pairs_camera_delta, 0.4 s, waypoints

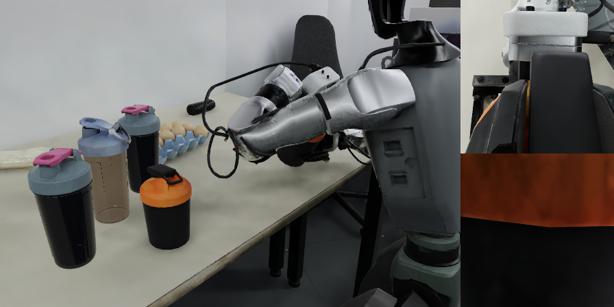R 151 -18 935, -89 16 -42, -40 -71 58, 79. L 206 -81 889, 61 31 73, 39 68 -62, 29. Camera 411, 0 -93 -37

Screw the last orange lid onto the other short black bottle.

R: position x=+4 y=+3 z=-3 rotation rx=+2.5 ry=-5.6 rz=-3.7 grip=-41 | L: position x=+2 y=+6 z=-4 rotation rx=-0.2 ry=+3.9 rz=+5.6 grip=-29
